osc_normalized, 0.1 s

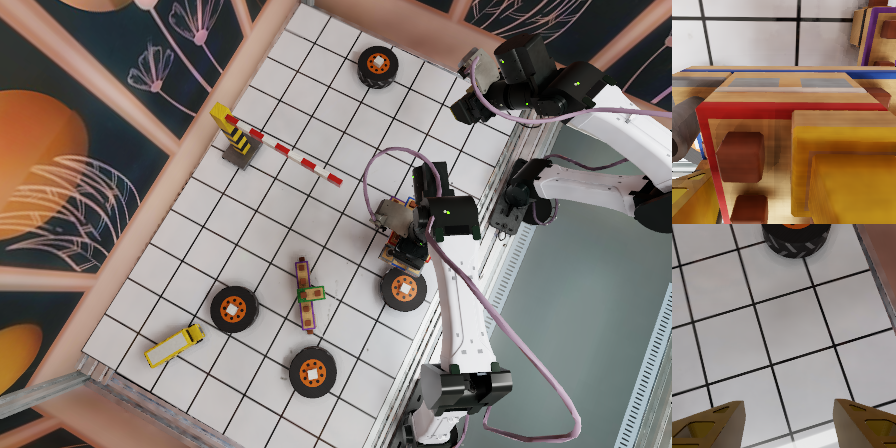R 240 -379 182, 54 -16 -83, -29 -96 0, 47. L 206 -51 155, 0 0 -100, -1 -100 0, 63. Camera 302 123 924, 8 -16 -98, -89 -46 0

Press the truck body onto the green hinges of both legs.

[0.000, 0.000, 0.000, 0.000, 0.000, 0.000, -0.02, 0.001, 0.001, 0.002, 0.000, 0.000, 0.000, -0.09]
